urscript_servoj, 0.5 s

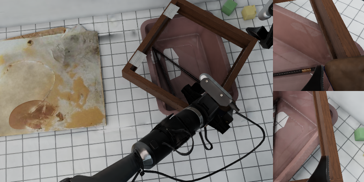R joints -19 103 -91 36 58 -75, 463 -343 229, 58 33 -75, 63 -76 16, 67. L joints -60 121 -91 4 12 -6, 299 -214 144, 40 -69 -61, -86 -51 2, 76. Camera 96 36 953, 31 -5 -95, -17 -99 0
servoj([-0.3311, 1.8017, -1.5876, 0.6364, 1.0069, -1.3034]) # right
rq_move(83) # right
servoj([-1.0474, 2.1149, -1.5951, 0.0726, 0.2021, -0.0979]) # left
rq_move(61) # left

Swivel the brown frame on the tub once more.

rq_move(80) # right
servoj([-1.0477, 2.1311, -1.5757, 0.0867, 0.1644, -0.1146]) # left
rq_move(87) # left
